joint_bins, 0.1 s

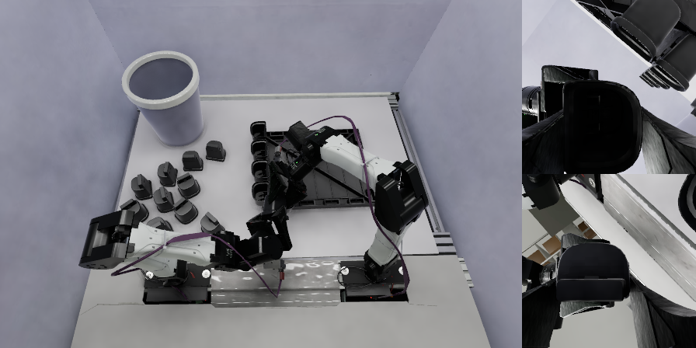R joints 35 102 81 -63 -54 27, 171 -4 187, -42 68 -60, 0 -66 -75, 64. L joints -89 72 35 -5 -41 100, 144 1 172, 67 -55 -50, 12 75 -65, 61. Camera -169 45 960, 49 0 -87, -2 -100 -1

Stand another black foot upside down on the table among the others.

127 129 130 125 128 126 67 127 128 128 127 127 127 255
